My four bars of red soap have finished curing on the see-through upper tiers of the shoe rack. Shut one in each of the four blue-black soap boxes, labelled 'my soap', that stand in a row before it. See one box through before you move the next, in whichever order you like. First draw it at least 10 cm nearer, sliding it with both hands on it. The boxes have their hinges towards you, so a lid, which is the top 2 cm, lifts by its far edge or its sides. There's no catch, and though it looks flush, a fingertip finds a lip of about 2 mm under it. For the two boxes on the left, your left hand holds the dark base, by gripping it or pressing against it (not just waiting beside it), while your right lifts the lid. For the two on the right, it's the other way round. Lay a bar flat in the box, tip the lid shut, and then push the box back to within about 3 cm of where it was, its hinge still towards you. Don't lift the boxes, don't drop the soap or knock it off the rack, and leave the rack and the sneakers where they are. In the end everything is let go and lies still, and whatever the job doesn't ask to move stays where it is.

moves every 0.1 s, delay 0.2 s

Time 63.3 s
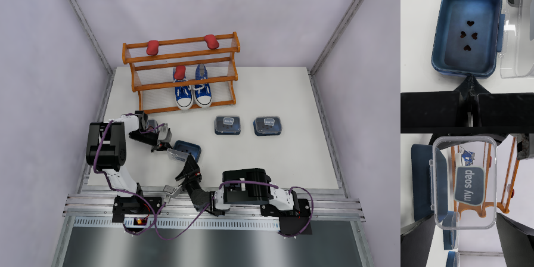C562 R483721336454503589498400503084 L465734353585551487487497401000

R496501497 L493504509503500504500
R497501498 L494503508504500504500
R499501498 L495503506503501503500
L496503504503500503500
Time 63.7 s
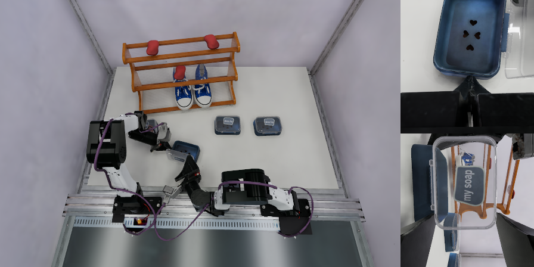C562 R482721335452503588500400503084 L464734354585552488488497401000

L497503504502500502500
R502500501 L498502502
R502500501
R503500501
